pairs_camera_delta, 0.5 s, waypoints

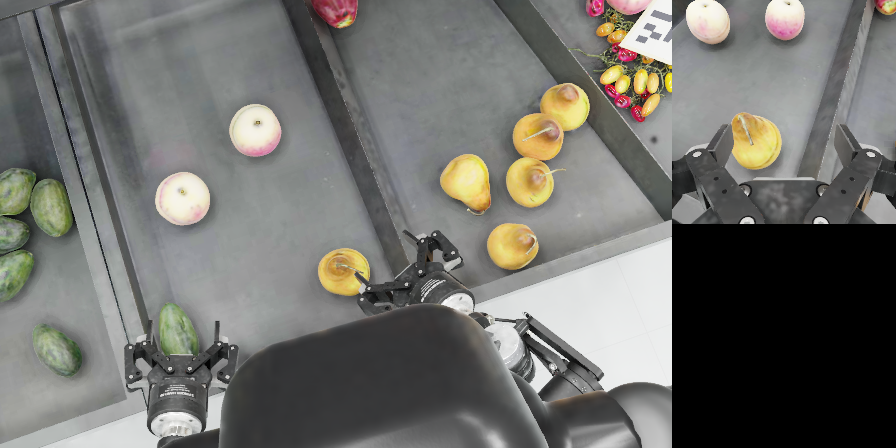R 64 44 1186, -52 -43 73, 75 -65 15, 87. L -213 140 1168, -7 -70 71, -99 -2 -12, 87. Camera 1309, 0 -22 -98

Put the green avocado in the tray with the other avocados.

R: position x=-3 y=+28 z=+38 rotation rx=-5.9 ry=+5.6 rz=-1.8 | L: position x=+1 y=+22 z=+33 rotation rx=-6.3 ry=-1.6 rz=-1.9
